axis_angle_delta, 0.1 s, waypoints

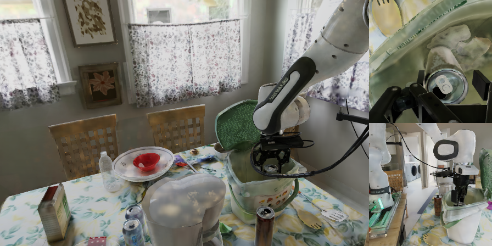R 451 -237 177, -5 -2 -100, 77 64 -5, 67. Camera 169 551 710, 62 -69 -37, -76 -65 -7

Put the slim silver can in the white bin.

position: 0.6 -0.2 -0.4; rotation: 0.70 -0.47 0.53 1.5; gripper: 6.7
